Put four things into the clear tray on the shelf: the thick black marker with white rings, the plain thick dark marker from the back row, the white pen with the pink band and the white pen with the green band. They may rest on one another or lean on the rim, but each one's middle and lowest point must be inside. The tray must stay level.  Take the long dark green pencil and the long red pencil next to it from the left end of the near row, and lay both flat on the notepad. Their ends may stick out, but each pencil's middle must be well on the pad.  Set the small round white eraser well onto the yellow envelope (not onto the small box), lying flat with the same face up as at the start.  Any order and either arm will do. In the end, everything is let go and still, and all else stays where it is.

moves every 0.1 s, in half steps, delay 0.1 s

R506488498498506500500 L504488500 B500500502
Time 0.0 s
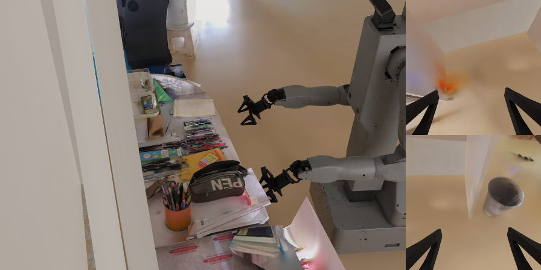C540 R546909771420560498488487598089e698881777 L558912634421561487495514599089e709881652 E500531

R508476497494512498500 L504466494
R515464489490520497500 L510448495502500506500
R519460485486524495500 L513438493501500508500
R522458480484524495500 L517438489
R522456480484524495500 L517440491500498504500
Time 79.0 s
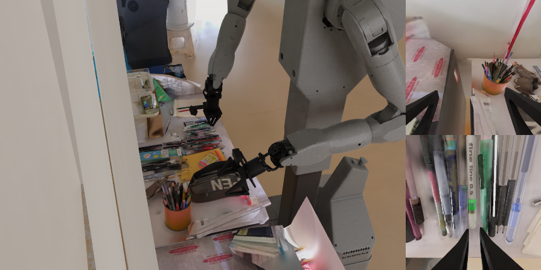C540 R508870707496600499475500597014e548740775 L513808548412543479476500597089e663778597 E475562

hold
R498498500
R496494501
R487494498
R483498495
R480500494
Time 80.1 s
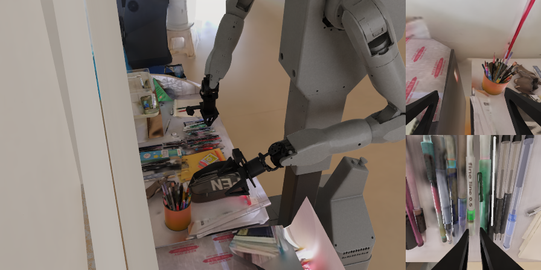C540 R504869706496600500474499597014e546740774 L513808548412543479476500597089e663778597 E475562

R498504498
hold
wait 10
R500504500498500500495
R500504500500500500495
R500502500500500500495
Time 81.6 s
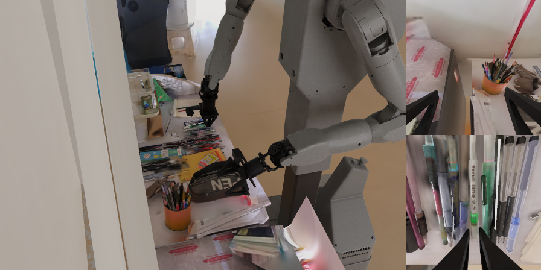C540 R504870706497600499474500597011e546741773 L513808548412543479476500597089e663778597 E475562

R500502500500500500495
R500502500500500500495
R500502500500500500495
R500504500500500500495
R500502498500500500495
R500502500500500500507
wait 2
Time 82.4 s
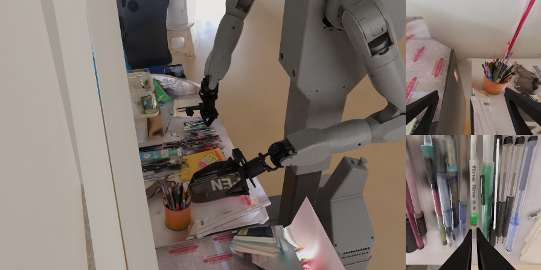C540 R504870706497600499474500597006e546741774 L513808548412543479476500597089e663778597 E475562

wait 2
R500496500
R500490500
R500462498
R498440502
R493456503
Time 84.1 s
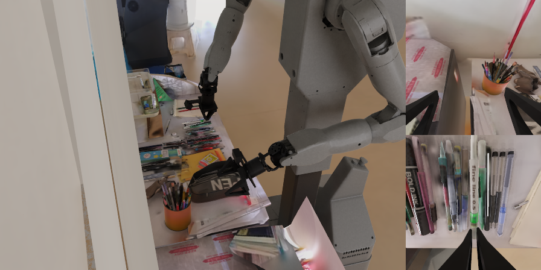C540 R503860705496600499474500597006e547735778 L513808548412543479476500597089e663778597 E475562

R475422539498500509500
R458402557498502513500
R451392560499502515500
R454394556498502513500
R455400553498502513500
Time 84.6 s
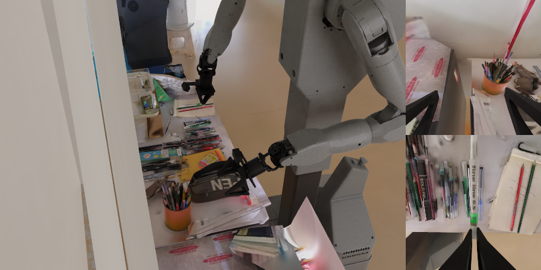C540 R497840714489599497474500597006e550721788 L513808548412543479476500597089e663778597 E475562

R447402555498502513500
R429414554498502511500
R415426555500502508500
R413450547
R421470534500502500500
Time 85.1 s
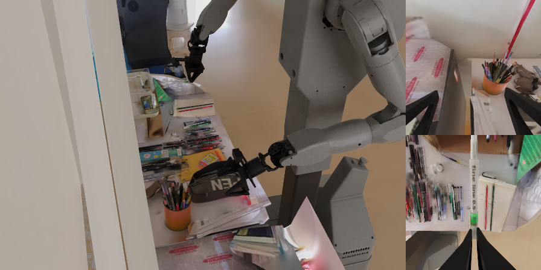C540 R482820726481598495475500597006e554708795 L513808548412543479476500597089e663778597 E475562

R426482528
R452490515
R452496513502502500500
R440498516502500498500
R420498517500502498500
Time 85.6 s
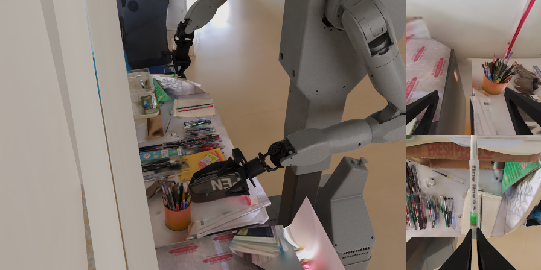C540 R469817732484599496475500597006e550708793 L513808548412543479476500597089e663778597 E475562

R439494512
R443496511
R439498514500500498500
R423500523
R445498511502500500500
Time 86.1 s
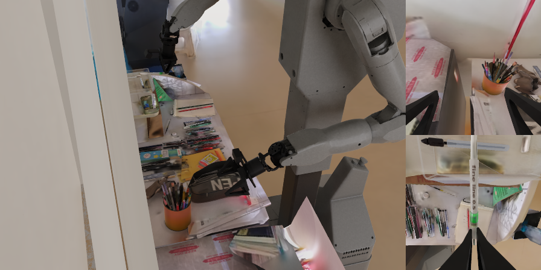C540 R454816736486599497476500597006e544712788 L513808548412543479476500597089e663778597 E475562

R445496509500500500500
R437498512500500498500
R419500524502502498500
R445496511
R438490508
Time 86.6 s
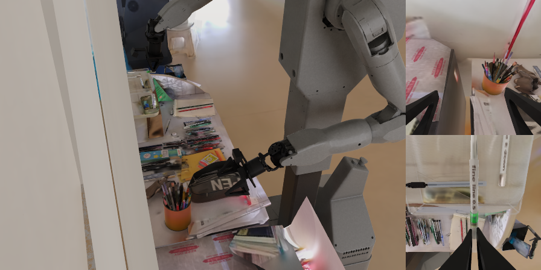C540 R440816740488599497476500597006e535715782 L513808548412543479476500597089e663778597 E475562

R432494509500500500500
R422494529e437474457
R421494513500502502500e440488452
R424498507e448500451
R445498502
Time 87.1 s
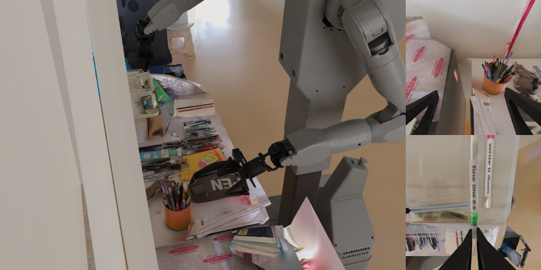C540 R429818744491600498477500597006e526713775 L513808548412543479476500597089e663778597 E475562

R478512494
R496526501
R500532508
R501522506
R499518506
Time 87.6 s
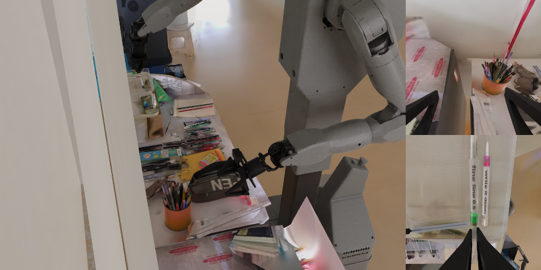C540 R423820743489599497477500597006e521715769 L513808548412543479476500597089e663778597 E475562

R498516500
R498520500
R500522502
R501522504
R501516504
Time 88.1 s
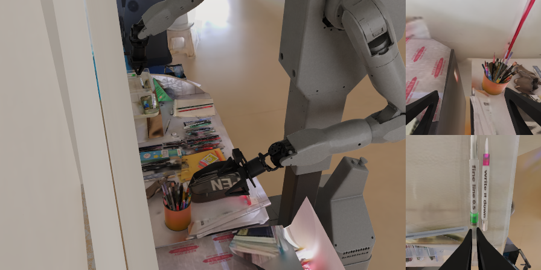C540 R423824743489599497477500597006e521716768 L513808548412543479476500597089e663778597 E475562

R500510502500500500514
R498506502500500500509
R498504502500500500505
R500504502
R500504502
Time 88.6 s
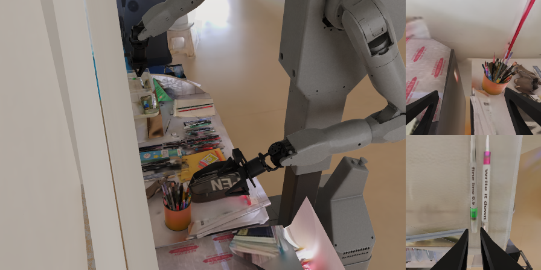C540 R423825743490599497477500597016e520717767 L513808548412543479476500597089e663778597 E475562

R501504504
R501504504
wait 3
R500476500500500502500
R500448500499498504500
R527446495497498507495
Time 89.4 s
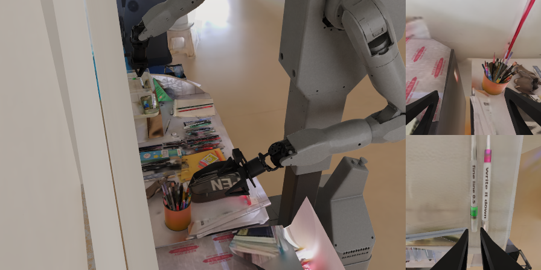C540 R424824743489599498476500597016e522716769 L513808548412543479476500597089e663778597 E475562

R544446496499500506495
R548468497499500504495
R556490495498498502495
R568502491500500502495
R582506480
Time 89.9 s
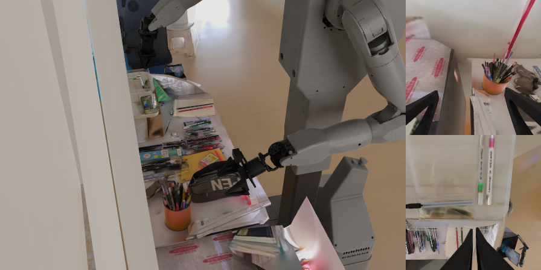C540 R434814741484599497475499597002e530710780 L513808548412543478476500597089e663778597 E475562

R551506492
R548506497
R556506493500500502500
R575506479
R578514481
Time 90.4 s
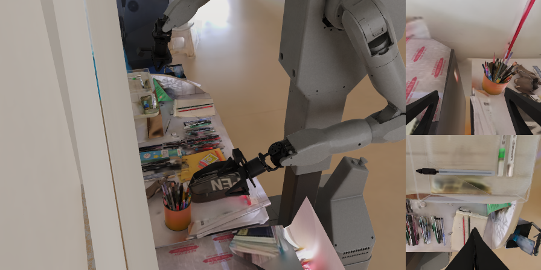C540 R448815737483599496475499597000e538707787 L513808548412543478476500597089e663778597 E475562

R576520481500500500500
R573522478
R570528472
R566532471e522518508
R565534469499500496500e519522504
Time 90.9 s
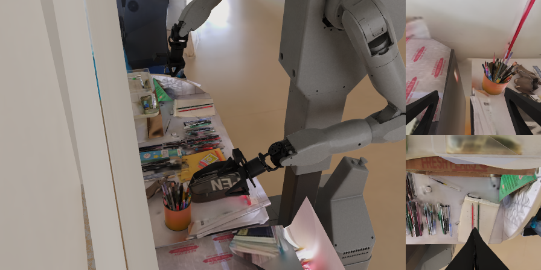C540 R465820732483598496475499597000e545707791 L513808548412543478476500597089e663778597 E475562

R570544464
R576552463500500492500
R569550464500500492500
R533526471
R532524467
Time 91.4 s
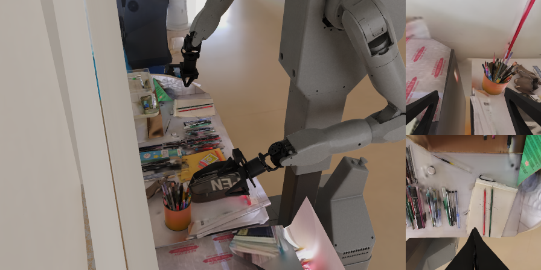C540 R480829725487599497476500597000e547711791 L513808548412543478476500597089e663778597 E475562

R541532468502500500500
R554542463501500496500
R545532469499498494500e507530493
R543530469e509532492
R549536468501500496500
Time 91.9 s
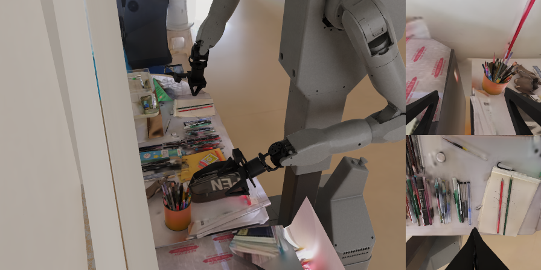C540 R488835717488599497476500597000e546716789 L513808548412543478476500597089e663778597 E475562

R565548465501500494500
R543532469
R541528468
R542532465500500498500
R552540464
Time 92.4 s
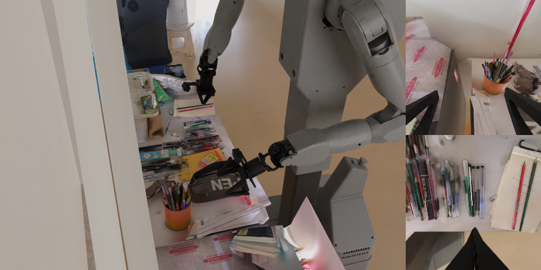C540 R499843712489599498476500597000e547722786 L513808548412543478476500597089e663778597 E475562

R539528468
R543530471501500494500
R545534467
R550540462e511546482
R539528468e512536488
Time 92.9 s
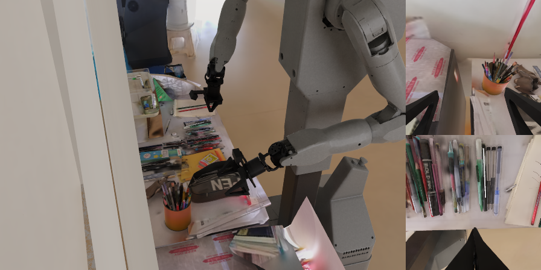C540 R508850705491600499477499597000e547728783 L513808548412543478476500597089e663778597 E475562

R552534474501500494500
R550538472
R550540464500500498500
R537528469
R541528472499500496500
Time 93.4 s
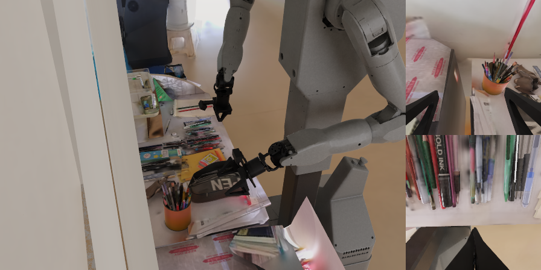C540 R519858697493600498477500597000e549736779 L513808548412543478476500597089e663778597 E475562

R543534469501500496500
R547538469
R533534461e511544473
R518532464499500496500e509540472
R494526479
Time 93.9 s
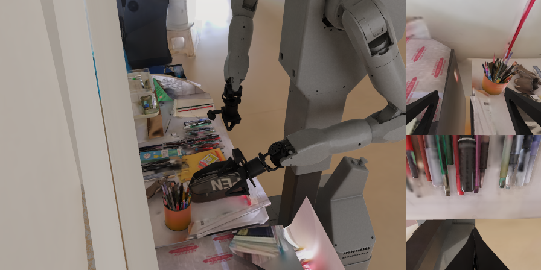C540 R528866691496600498477501597000e550743774 L513808548412543478476500597089e663778597 E475562

R477512486
R469504490
R474500493
R478500494
R483502495
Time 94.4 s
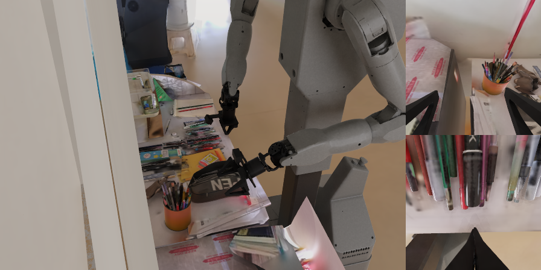C540 R525869689496600499478500597000e549746771 L513808548412543478476500597089e663778597 E475562

R482502491
R480500492
R478500490
R480500492
R487500494
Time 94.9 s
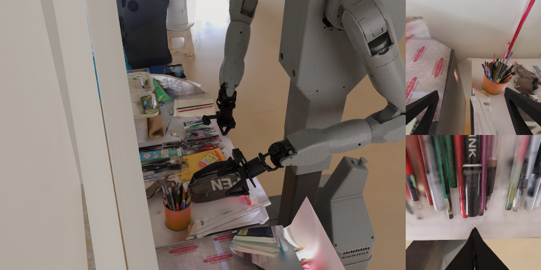C540 R522869688497600499477500597000e548747769 L513808548412543478476500597089e663778597 E475562

R493500495
R495500495
R495500497
R495500497
R495500497
R497500496
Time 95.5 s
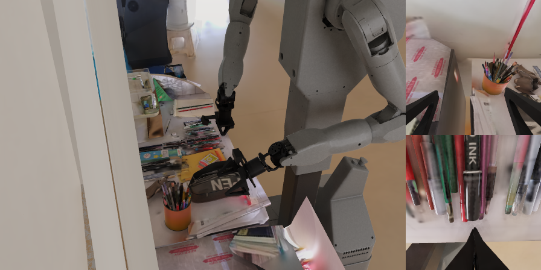C540 R521869688497600499477500597000e548747769 L513808548412543478476500597089e663778597 E475562

hold
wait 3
R496504499
R491506498500502502500
R487506496
R485504497
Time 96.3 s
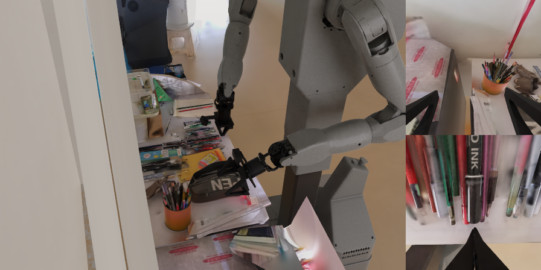C540 R520869687496600499477500597000e547747768 L513808548412543478476500597089e663778597 E475562

R481504498
R479502498
R485504497
R496508499
R502508500500500498524
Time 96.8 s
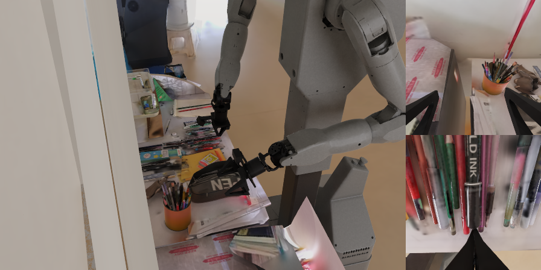C540 R516869687496600499478500598000e546748767 L513808548412543478476500597089e663778597 E475562

R502506502500500498524
R502504502500500500515
R500504502
R500504502
R502504502
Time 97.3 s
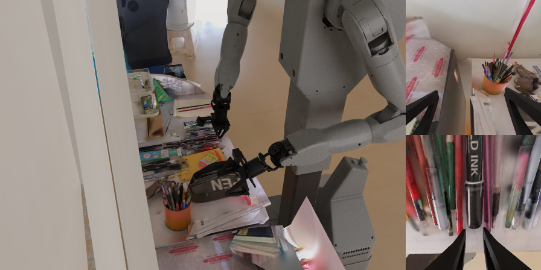C540 R516870686496600499478500598023e546748767 L513808548412543478476500597089e663778597 E475562

R502504502
R500498500
R496494499
R487496498
R481498496
R477498496
R479500498
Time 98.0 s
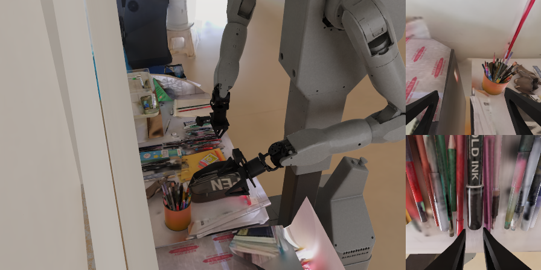C540 R515869686496600499478500598023e545748767 L513808548412543478476500597089e663778597 E475562

R485500495e484498493
R489506494e486500490
R487508494
R491508498
R498506498
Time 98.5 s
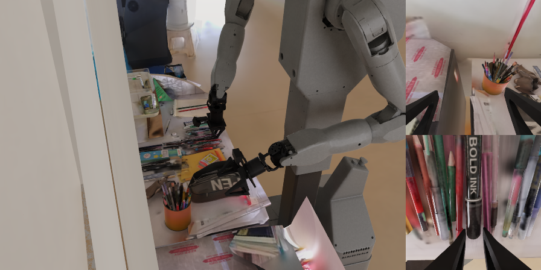C540 R512870686496600499478500598023e543747765 L513808548412543478476500597089e663778597 E475562

hold
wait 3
R498502500500500500495
R498502498500500500495
R500502500500500500495
R498502500500500500495
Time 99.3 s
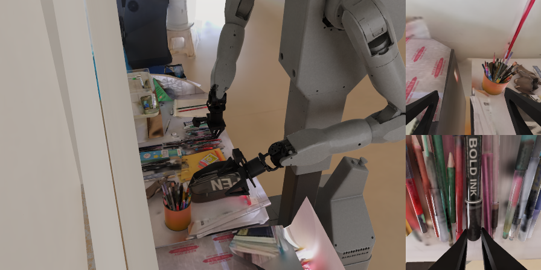C540 R511870685496600499478500598018e543748765 L513808548412543478476500597089e663778597 E475562

R500502500500500500495
R500502500500500500495
R500502500500500500495
R500502500500500500495
R500502500500500500507
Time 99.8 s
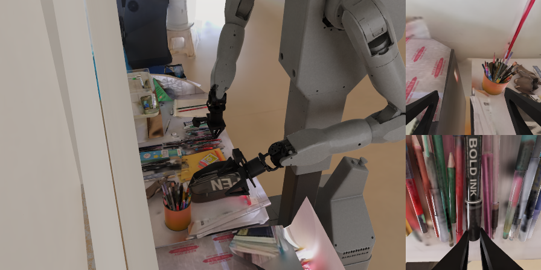C540 R511870685496600499478500598014e543748765 L513808548412543478476500597089e663778597 E475562

hold
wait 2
R500496500
R500488500
R500462500
R500442502
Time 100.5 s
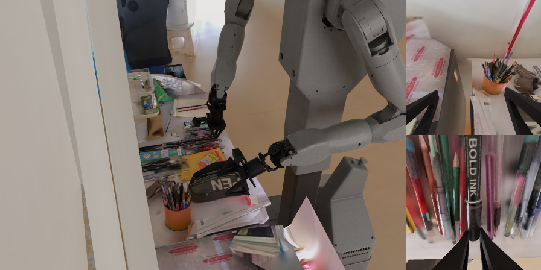C540 R512868684496600499478500598014e543747765 L513808548412543478476500597089e663778597 E475562

R493458503
R491484504
R499502506
R506504501
R507506503
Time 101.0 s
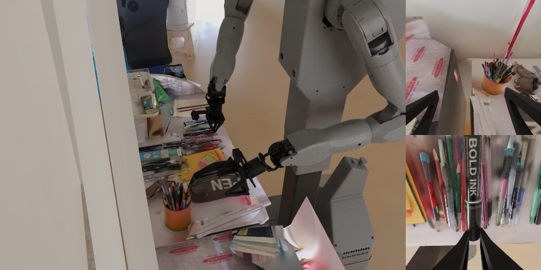C540 R510861685495600499479500598014e543743769 L513808548412543478476500597089e663778597 E475562

R506506501
R502504502
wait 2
R492482514500500502500
R483462528499498504500
R470436546499498506500
R455420564500500510500
R446408567498500513500
R449408565498500513500
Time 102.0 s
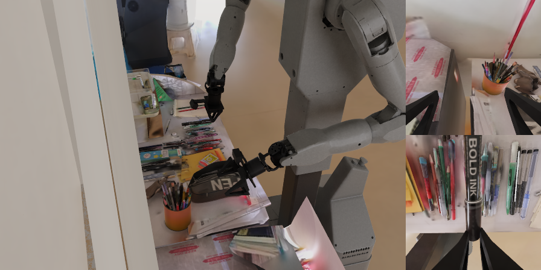C540 R507848693492600498477500597014e545734778 L513808548412543478476500597089e663778597 E475562

R456412566498500511500
R456412566498498511500
R446416567498498511500
R438420567498500513500
R436438557500500508500
